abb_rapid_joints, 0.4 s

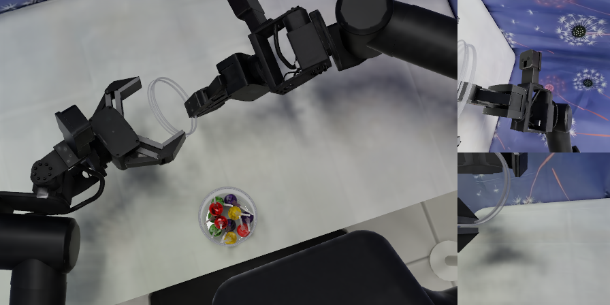R joints -54 -40 73 -86 -143 47 -18, 383 22 161, -8 84 -53, -5 -53 -84, 4. L joints 5 31 -12 -115 26 20 -48, 390 61 208, 33 -93 -16, -92 -36 16, 107. Camera 145 46 1106, 16 -5 -99, -31 -95 0
T_ROB_R: MoveAbsJ [-53.5,-39.7,73.4,-85.6,-143.2,46.8,-18.1], vmax, fine, tool0;
T_ROB_R: g_MoveTo 4.3;
T_ROB_L: MoveAbsJ [5.2,30.9,-11.6,-115.0,26.2,19.6,-47.7], vmax, fine, tool0;
T_ROB_L: g_MoveTo 106.6;

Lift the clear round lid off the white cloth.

T_ROB_R: MoveAbsJ [-51.2,-40.6,71.2,-81.9,-141.2,50.5,-6.5], vmax, fine, tool0;
T_ROB_R: g_MoveTo 0.0;
T_ROB_L: MoveAbsJ [-0.8,28.3,-16.1,-106.8,25.1,13.8,-54.4], vmax, fine, tool0;
